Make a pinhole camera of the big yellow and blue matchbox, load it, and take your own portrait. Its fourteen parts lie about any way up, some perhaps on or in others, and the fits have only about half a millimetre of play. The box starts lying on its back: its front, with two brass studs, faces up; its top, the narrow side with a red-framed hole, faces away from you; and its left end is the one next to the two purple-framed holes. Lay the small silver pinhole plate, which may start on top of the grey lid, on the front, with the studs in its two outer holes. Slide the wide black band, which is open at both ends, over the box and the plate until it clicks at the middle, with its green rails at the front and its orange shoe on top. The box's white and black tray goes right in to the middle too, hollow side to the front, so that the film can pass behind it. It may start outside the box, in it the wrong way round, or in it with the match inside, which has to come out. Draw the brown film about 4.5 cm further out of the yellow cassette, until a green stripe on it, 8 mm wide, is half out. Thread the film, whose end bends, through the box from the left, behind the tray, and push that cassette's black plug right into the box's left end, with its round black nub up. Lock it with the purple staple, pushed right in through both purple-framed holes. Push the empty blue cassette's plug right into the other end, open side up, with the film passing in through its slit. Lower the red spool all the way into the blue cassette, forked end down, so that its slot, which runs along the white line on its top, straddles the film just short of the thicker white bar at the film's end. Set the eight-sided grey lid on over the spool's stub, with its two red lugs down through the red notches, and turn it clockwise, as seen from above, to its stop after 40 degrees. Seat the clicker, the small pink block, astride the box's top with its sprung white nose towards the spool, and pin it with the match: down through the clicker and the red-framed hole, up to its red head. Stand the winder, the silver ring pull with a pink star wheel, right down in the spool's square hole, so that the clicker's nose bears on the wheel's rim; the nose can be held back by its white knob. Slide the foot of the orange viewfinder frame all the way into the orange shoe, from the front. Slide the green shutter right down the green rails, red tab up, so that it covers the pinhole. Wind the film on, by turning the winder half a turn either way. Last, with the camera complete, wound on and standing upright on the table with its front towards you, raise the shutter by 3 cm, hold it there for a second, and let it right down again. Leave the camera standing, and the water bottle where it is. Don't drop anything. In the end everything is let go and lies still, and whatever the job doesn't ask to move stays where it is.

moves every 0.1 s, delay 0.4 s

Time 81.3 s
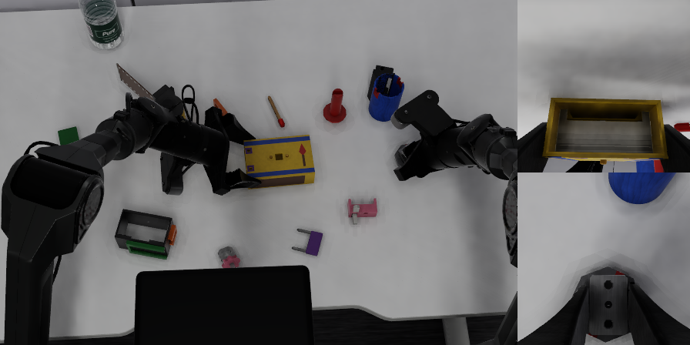C563 R561779397472587541581499558025 L498779392571570508489500599072

R500492499
R500485499
R499478499
R499475499
R499482499
R499490498
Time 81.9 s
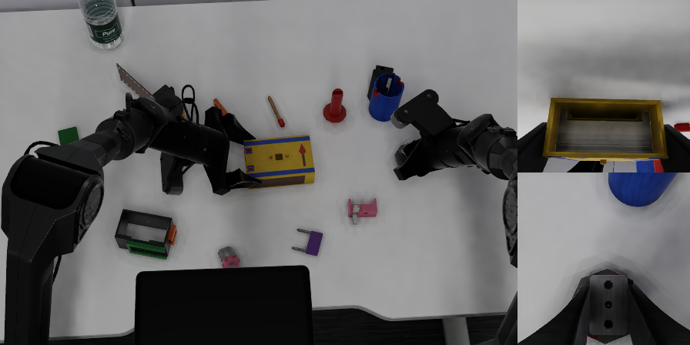C563 R561778398472587542582498558025 L498779392571570508489500599072

R499495498
R498496498
R498496499
R499496499
